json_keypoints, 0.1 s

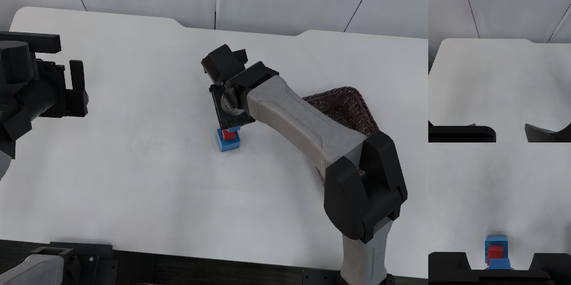R 349 -41 120, 31 9 -95, 31 -95 1, 26. L 331 301 252, 72 0 -70, -1 -100 -1, 74. Camera 21 1 877, 35 0 -94, 5 -100 2
{"right": {"points": [311.2, -51.8, 233.2, 341.4, -19.6, 119.3, 355.7, -62.9, 120.0]}, "left": {"points": [245.3, 300.9, 335.8, 330.9, 254.2, 251.5, 331.7, 348.2, 252.7]}}

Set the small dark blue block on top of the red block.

{"right": {"points": [310.9, -46.2, 227.5, 346.4, -25.8, 114.3, 351.9, -45.0, 114.3]}, "left": {"points": [245.4, 300.9, 335.7, 330.9, 254.5, 251.3, 331.6, 348.5, 252.6]}}
